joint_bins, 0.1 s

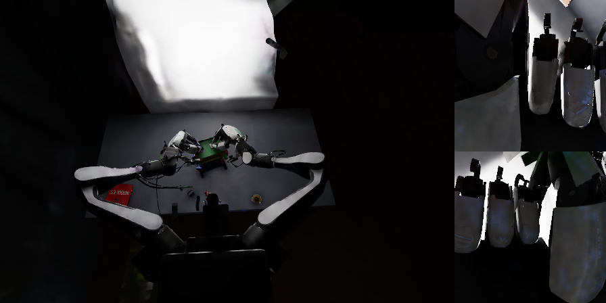R joints -32 -68 55 -126 -40 115, 456 -3 144, 2 97 -24, -100 2 -1, 0, tips 40 85 66, 40 60 72, 24 76 9, 40 74 -4, 55 73 -17. L joints 23 -57 40 -97 -54 91, 431 65 161, 31 -92 -23, 91 36 -23, 3, tips 34 -85 68, 32 -54 71, 19 -71 12, 33 -72 -1, 47 -71 -13. Camera -169 -33 1194, 48 -3 -88, -4 -100 1

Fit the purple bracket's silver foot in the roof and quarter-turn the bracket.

128 128 128 128 127 127 0 128 128 128 128 128 128 128 128 128 128 128 128 128 128 128 126 126 127 126 123 132 0 128 128 128 128 128 128 128 128 128 128 128 128 128 128 128
